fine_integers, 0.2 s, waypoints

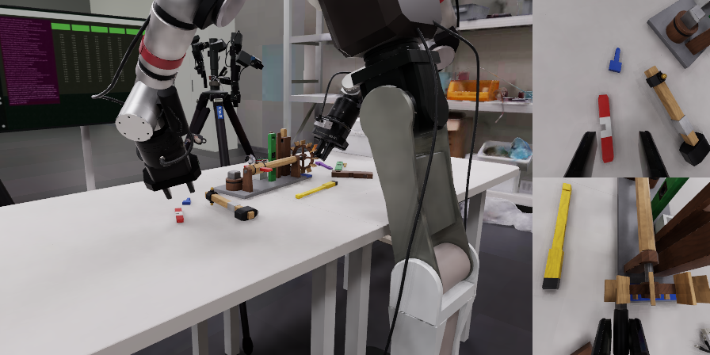R 255 -185 70, 13 57 -81, 96 12 24, 15. L 214 348 66, 35 -46 -81, -53 -81 24, 39. Camera -592 821 316, 72 -66 -24, -68 -74 0
25540,-18479,7017,-17561,-21278,-7930,1498,21408,34766,6593,25905,-6743,6681,3917

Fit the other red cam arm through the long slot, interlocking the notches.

25541,-18479,7011,-17562,-21278,-7925,914,21019,35499,6575,25064,-6229,9053,4018
